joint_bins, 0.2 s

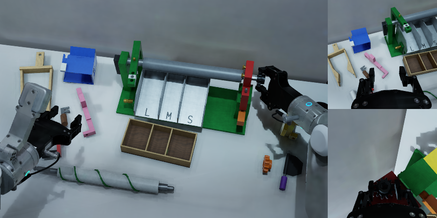R joints 48 8 -5 -53 120 22 -46, 717 -147 132, 73 49 -48, -54 -2 -84, 38. L joints -69 77 81 -118 -93 17 26, 526 253 191, 84 -22 -50, -25 -97 0, 46. Camera 103 -15 1043, 48 8 -87, 15 -99 0

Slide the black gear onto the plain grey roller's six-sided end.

137 127 129 136 130 124 116 0 128 128 128 128 128 128 128 168
